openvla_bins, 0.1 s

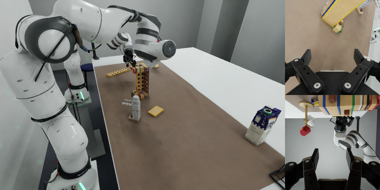R 33 -259 968, -23 -19 96, -97 15 -20, 55. L -97 -228 1313, 17 93 -31, -60 -15 -79, 87. Camera 647, 0 -85 -53

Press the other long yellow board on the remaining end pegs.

119 127 127 128 134 131 161 122 122 139 133 113 138 252
